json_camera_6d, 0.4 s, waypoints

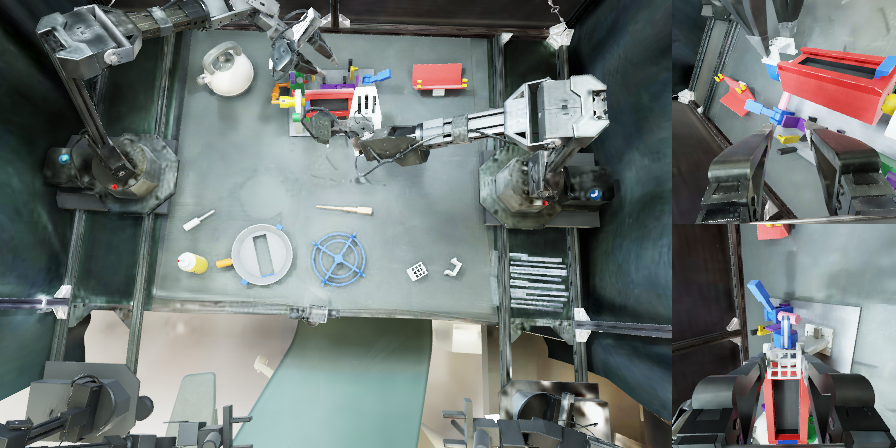R 63 -269 963, -3 -57 82, 0 82 57, 31. L -17 -357 962, 73 40 55, -68 52 52, 29. Camera 1016, 0 -18 -98
{"right": {"position": [0.063, -0.269, 0.963], "rotation": [1.000, -0.021, 0.023, 0.004, 0.821, 0.571], "gripper": 0.031}, "left": {"position": [-0.017, -0.357, 0.962], "rotation": [0.082, 0.755, -0.650, -0.677, 0.521, 0.520], "gripper": 0.029}}

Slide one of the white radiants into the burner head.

{"right": {"position": [0.059, -0.268, 0.965], "rotation": [0.999, -0.035, 0.016, 0.020, 0.821, 0.571], "gripper": 0.000}, "left": {"position": [-0.017, -0.356, 0.962], "rotation": [0.079, 0.758, -0.648, -0.678, 0.517, 0.522], "gripper": 0.029}}
